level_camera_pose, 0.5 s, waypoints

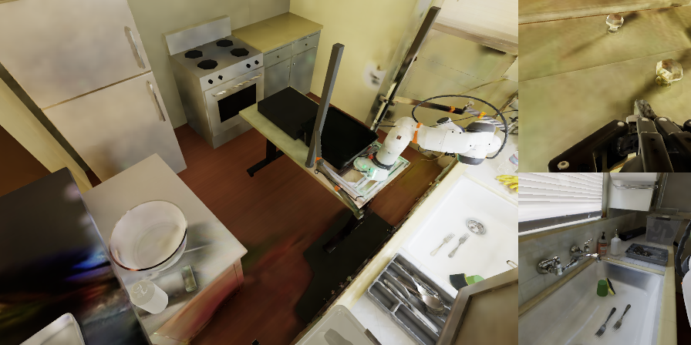R 1386 1279 1176, 60 78 -19, 66 -34 66, 0. Camera 1348, 0 78 62, 100 0 0
R846820544560578481566466566000

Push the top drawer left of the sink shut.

R853821540561576480567463565000
